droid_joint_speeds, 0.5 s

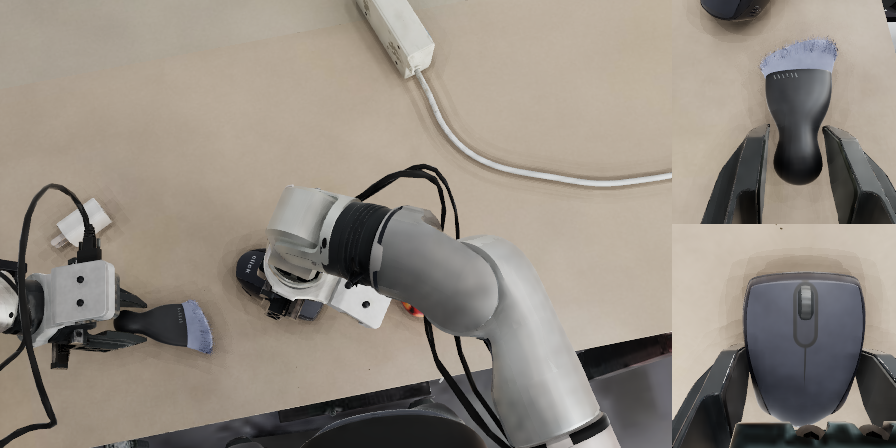R joints -109 -5 106 36 -60 -60 -3, 257 62 20, 4 15 -99, -87 48 4, 54. L joints -59 85 -81 21 -50 -26 -73, 228 209 51, -6 -69 -72, -100 5 4, 29. Camera 73 33 934, 25 -3 -97, -11 -99 0

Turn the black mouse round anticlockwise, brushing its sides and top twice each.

[-0.07, -0.04, 0.24, -0.29, -0.85, 0.56, -0.75, 0.50, -0.17, -0.18, -0.02, -0.04, 0.13, 0.21, -0.05, 1.00]
